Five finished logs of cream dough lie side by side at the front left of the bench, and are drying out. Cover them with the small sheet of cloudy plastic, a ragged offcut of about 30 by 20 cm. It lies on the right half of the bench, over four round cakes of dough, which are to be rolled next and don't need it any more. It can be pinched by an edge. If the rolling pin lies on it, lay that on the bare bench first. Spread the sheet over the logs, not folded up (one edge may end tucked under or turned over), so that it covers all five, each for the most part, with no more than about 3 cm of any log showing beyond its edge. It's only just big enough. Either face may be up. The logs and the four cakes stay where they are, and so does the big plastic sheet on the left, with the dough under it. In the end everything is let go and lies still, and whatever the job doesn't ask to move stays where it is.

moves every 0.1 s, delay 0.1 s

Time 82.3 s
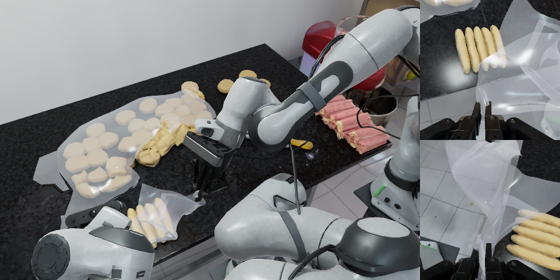C546 R489699391458581458430501571010e623601435 L450699353511587547595476520009e560628301

hold
hold
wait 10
R495499497501502498490 L491498503504503505491
R491498494501505495490 L482497506507507510491
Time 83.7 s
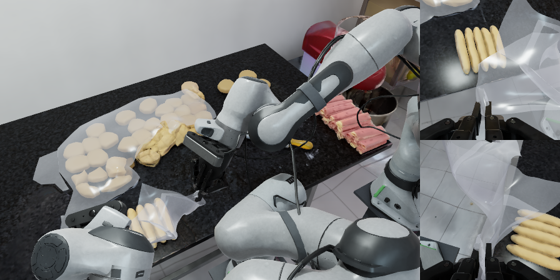C546 R489699391458581458429500571010e622601435 L450699353512587548595477519009e560628301

R488498491501508493490 L474496510511510514491
R486499488500509492490 L468496513512511516491
R484501488500510491490 L467496514513512517491
R483502488499511490490 L467496515514512517491
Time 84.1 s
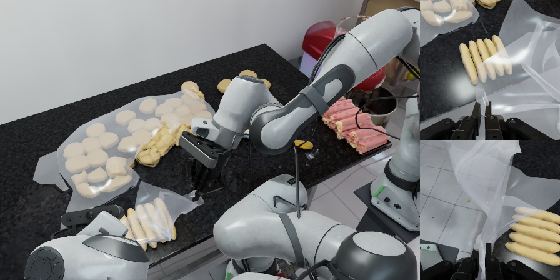C546 R487697390460584463434501575010e621602434 L444698355507583555599487508009e557632297

R483502487499512490490 L468496515514512517491
R482502487499512490490 L469496516515512517491
R482502486499512489490 L469495516516511517491
R482502486499513489490 L469494517516511517491
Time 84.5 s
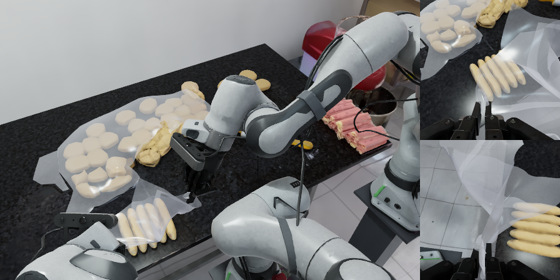C546 R484696388463587468443506582010e618604432 L436698359503575566600501494009e552640291

R481503485498513489490 L469493518517510516491
R481504485498514489490 L469492519518510516491
R482504485498514489490 L469491519519509515491
R482505485498514489490 L469490519519509514491
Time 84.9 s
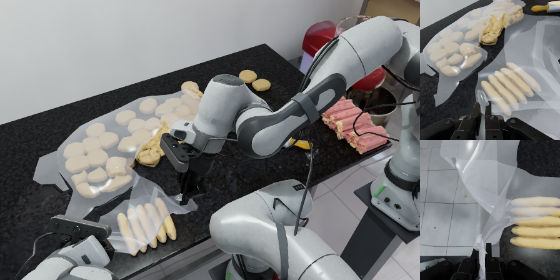C546 R480695385467590471455512588010e614607430 L429697363503564577597517482009e545650285

R486505487499510492490 L476490515515505510491e479527491
R487506488499510492490 L477489514515504509491e480520494
R489506488498510492490 L480488513514504508491
R490507487498510492490 L481488512513503507491
